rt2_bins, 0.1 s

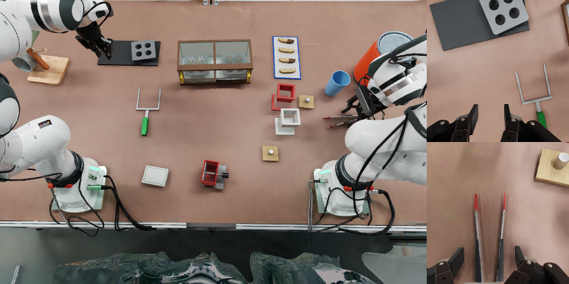R 265 -607 17, -8 40 -91, 98 18 -1, 75. L 427 416 241, 0 0 -100, -25 -97 0, 41. Camera -234 -27 1034, 36 1 -93, 1 -100 -1

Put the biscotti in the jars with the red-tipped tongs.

0 128 128 128 128 128 128 39 128 128 128 128 128 128 140
